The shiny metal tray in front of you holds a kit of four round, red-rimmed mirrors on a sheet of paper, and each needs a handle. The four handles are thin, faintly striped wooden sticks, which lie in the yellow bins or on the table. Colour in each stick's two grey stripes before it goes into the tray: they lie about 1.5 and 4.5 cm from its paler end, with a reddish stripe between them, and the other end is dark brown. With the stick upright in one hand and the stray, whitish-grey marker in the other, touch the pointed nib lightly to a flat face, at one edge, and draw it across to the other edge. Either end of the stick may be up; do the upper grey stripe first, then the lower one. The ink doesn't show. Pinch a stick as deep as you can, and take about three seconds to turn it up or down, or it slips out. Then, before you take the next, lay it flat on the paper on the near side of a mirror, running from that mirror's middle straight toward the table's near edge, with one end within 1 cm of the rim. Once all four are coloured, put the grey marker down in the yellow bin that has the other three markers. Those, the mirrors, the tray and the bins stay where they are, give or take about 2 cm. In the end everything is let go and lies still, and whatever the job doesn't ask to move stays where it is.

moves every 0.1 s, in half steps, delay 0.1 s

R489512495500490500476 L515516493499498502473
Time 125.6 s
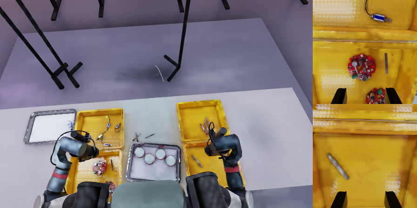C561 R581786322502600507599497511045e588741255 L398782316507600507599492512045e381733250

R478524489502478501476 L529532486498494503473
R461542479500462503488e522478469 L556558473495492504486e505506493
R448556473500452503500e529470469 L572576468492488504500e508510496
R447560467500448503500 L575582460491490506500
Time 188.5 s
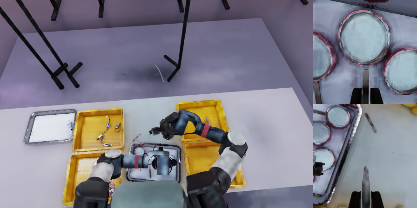C561 R503775352463592515474475593010e583714311 L503813310498598517600500508007e441741295

L498524496
L498518499
L498510499
L500506500e499494509
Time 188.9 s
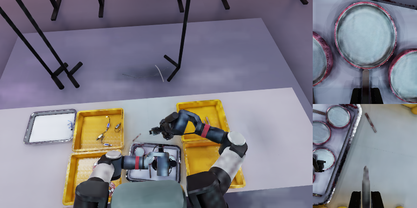C561 R503775352463592515474475593010e583714311 L503817310498598517600500508007e441742294

L498504499e497492510
L498500503500500500514
L499500502500500500512
L499500502501500498508
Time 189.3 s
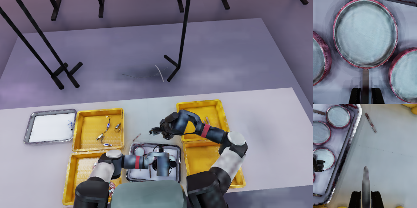C561 R503775352463592515474475593010e583714311 L503817310498599517600500508018e441741295

hold
hold
hold
hold
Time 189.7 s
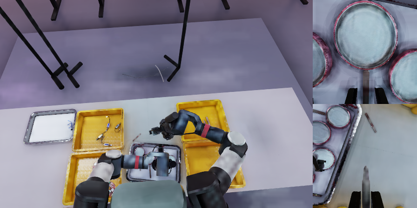C561 R503775352463592515474475593010e585713309 L503817310499598518600500508018e440741295

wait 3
R519500494
R541500487
R574500479 L493476507
R596500472 L485450514
R606502472 L455444554497518500500
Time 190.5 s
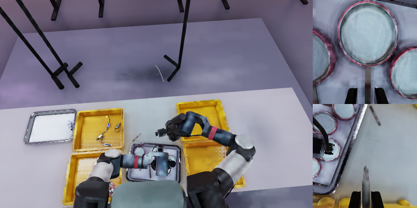C561 R517775348463592515474474593010e593708303 L501813311499599517600500508018e436739298

R604502471 L424452583494536501500
R583502476 L402470607494546501500
R560502481 L403484606492554501500
R527500490 L397492608492552504500
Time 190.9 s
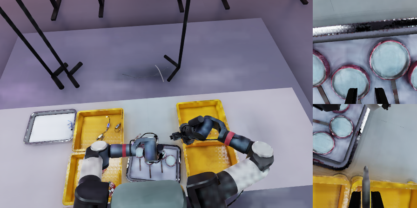C561 R535775343463592515474475593010e604699293 L484807328504600509596499471018e423730305

R508500496 L399494608492552504500
R497498498 L401498606493552507500
L402498604494552508500
L425504582497532505500
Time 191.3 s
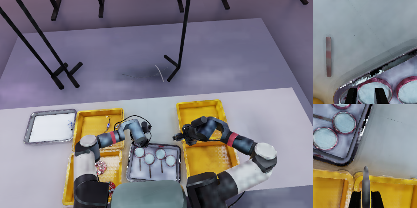C561 R536775343464592515474475593010e605697292 L464807348501600501574499433018e416721309

L447508561499514502500
L478506528499506502500
L497498510
L506496502
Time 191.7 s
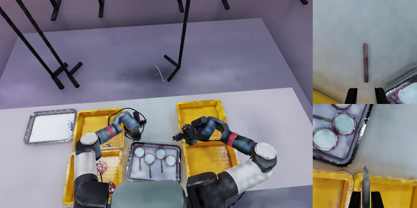C561 R536775343464592515474475593010e605697292 L457808356500600500570500429018e418720311

hold
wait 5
L509518511
L518536523501496498500
L522548518
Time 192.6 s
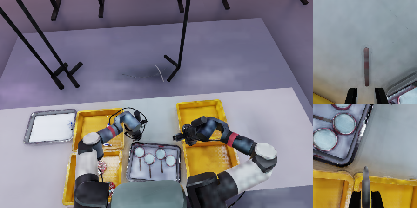C561 R536775343463592515474475593010e605697292 L458812358500600500571500430018e422721311

L517552510
L510536500
L505518496
L501508498
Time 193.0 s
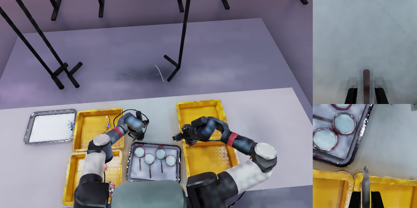C561 R536775343463592515474475593010e605697292 L460818360500600501571500430018e431724310

L501508496
L501506498
L500504497
hold
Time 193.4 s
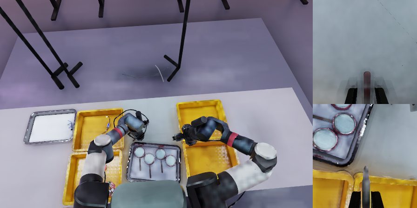C561 R536775343463592515474475593010e605697292 L460819360500600500572500430018e432725310

hold
hold
hold
hold
L500502497500498500482
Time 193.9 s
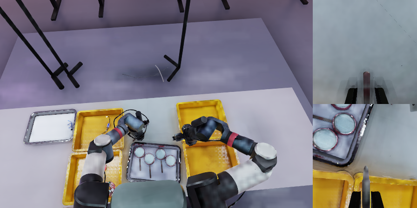C561 R536775343463592515474475593010e605697292 L461819360500600500572500430018e432725310

L500502497500498500482
L501502498499500502494
L501502498499500502494
L501502498500500500494
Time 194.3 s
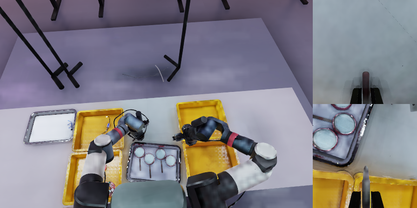C561 R536775343463592515474475593010e605697292 L460819360500600500572500431007e432725310

hold
hold
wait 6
L500488497
L500476497
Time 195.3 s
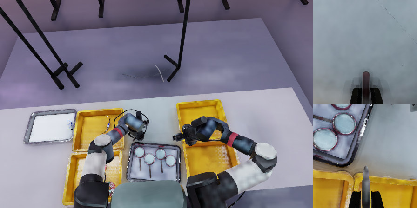C561 R536775343463592515474475593010e605697292 L461818359500600500572500431007e430724310

L499454502500496497494
L505438503501492496494
L519448504502478487494
L529466501503466478494
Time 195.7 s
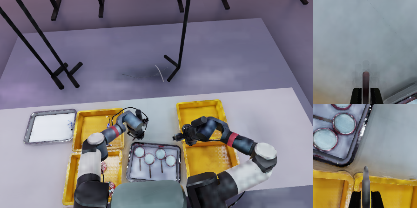C561 R536775343463592515474475593010e605697292 L463809359505600500578496437007e423722311

L531484495501460474494
L529492494498458474494
L532494493495456472494
Re498490506 L535494493494456471494
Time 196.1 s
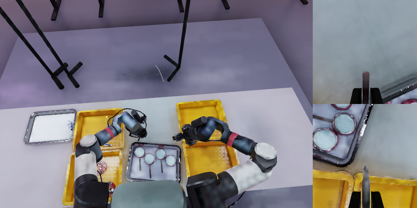C561 R536775343463592515474475593010e605697292 L470806358524597504591479465007e416723308

Re498488506 L532494493491458471494
L530492492489458470494
L530488492488458469494
L529486491485458470494
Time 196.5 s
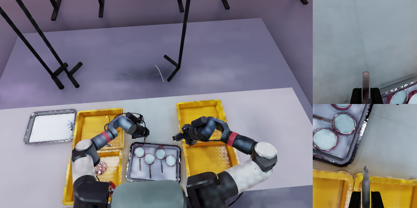C561 R536775343464592515474475593010e605696292 L477805356543590508590457497007e411728303

L527482492482460470494e486530468
L526480491480460469494e487532466
L527478490477462467494
L525476488477464467494
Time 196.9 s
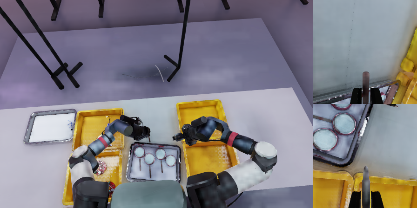C561 R536775343463592515474475593010e605696292 L482801354560580510574440530007e408733297

L523472492476464468494
L520470489474466467494
R487498505500498497491 L516466492473466466494
R474494509e485506524 L513466489470468466494
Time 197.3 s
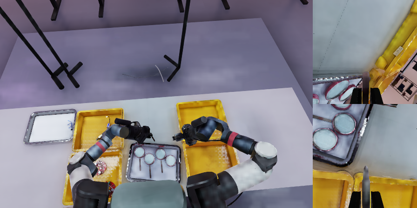C561 R535775343465592514474476593010e604697294 L487795352575565513547434559007e405737291

R452490515502494497491e476516534 L510464490467472467494
R445488520505492493491 L509462491465474466494
R435486520503492495491 L508458489464476465494
R435486523503494495491 L505458486464478465494
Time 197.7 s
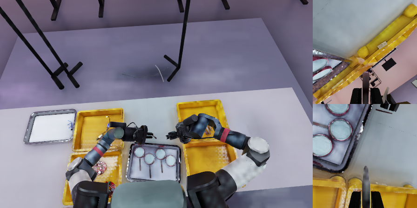C561 R525773346467594514469475592010e598701301 L489787350586548515517445582007e404741285

R433486521503494495491 L502456487464480465494
R433486521502492494491 L499454484462482463494
R435486520502492494491 L494452484459484464494
R436484521503492495491 L492450484459486464494
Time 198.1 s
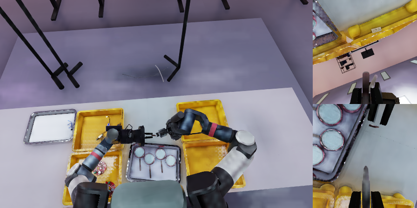C561 R511770350471595514464476590010e588705311 L489778347595528516492470595007e403744279

R450488516502494497491 L489454487463490466494e505516472
R462492512 L489460487465492470494e506514475
R481496506 L490470493476494478494
R493498503 L493478493486498485494
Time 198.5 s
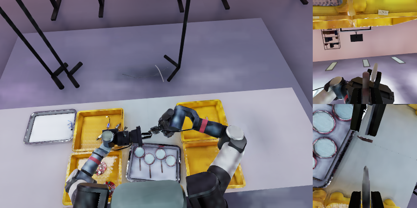C561 R503768353472595514461475589010e580706316 L487770344598512518483496598007e403746274

L497488498493500493494
L500496500
hold
L499496502
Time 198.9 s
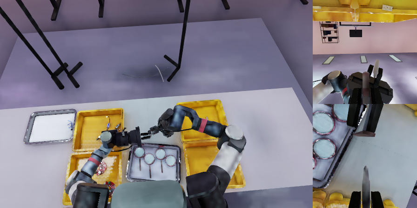C561 R503768353472595514461475589010e580707316 L487768343598509517483500598007e403746273

L499496502
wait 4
R491496491
R483492483
R474486474
R474486474
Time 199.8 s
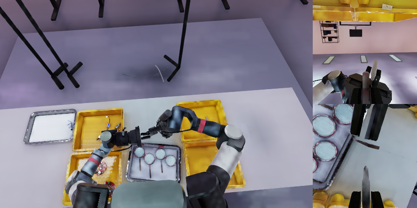C561 R501767350472595514461475589010e578707317 L486768344598509517483500598007e403746273

R478488479
R483492483
R485494490
R486498495
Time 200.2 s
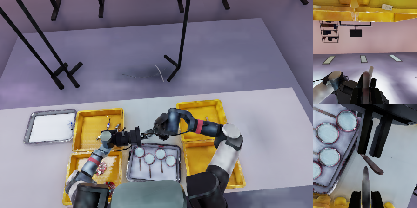C561 R497765346472595514461475589010e576707318 L486768344598509517483500598007e403746273

R493500500
hold
hold
hold
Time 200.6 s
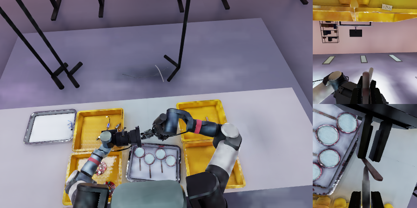C561 R496765346473595514461475589010e575707318 L486768344598509517483500598007e403746273

R497500498
R497500498
R496498499
R496498502
R496498502
R496498502
R495498504
R497498505
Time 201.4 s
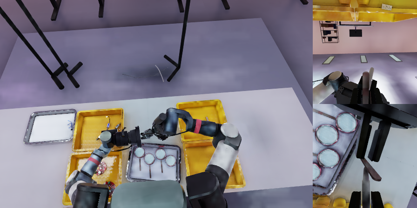C561 R496765347473595514461475589010e575707319 L486768344598509517483500598007e403746273

R496498502
R496498502
R497498505
R497498505
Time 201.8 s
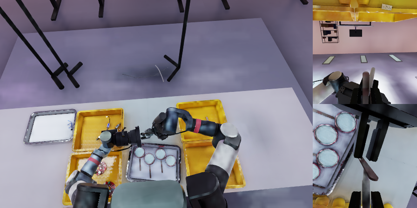C561 R496765348473595514461475589010e575707319 L486768344598509517483500598007e403746273

R496498502
R497498500
R496498499
R496498499
R497498500
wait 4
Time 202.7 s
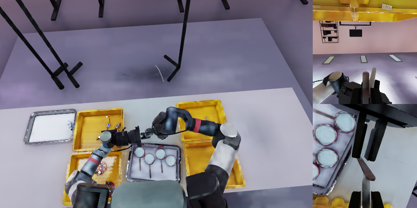C561 R495765348472595514461475589010e574707319 L487768343598509517483500599007e403746273

hold
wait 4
R500500503
R499500504
R500500507
